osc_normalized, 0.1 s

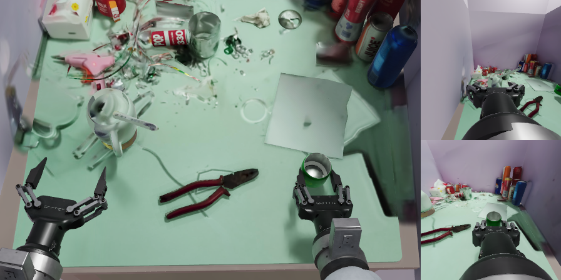R 433 -222 67, 87 0 -49, 0 -100 0, 54. L 418 203 177, 95 -18 -26, -19 -98 1, 102. Camera 89 -17 1030, 39 -1 -92, -2 -100 0

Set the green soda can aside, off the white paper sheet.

[-0.061, 0.026, -0.027, -0.002, 0.002, 0.005, 0.31, 0.000, 0.000, 0.000, 0.000, 0.000, 0.000, -1.00]
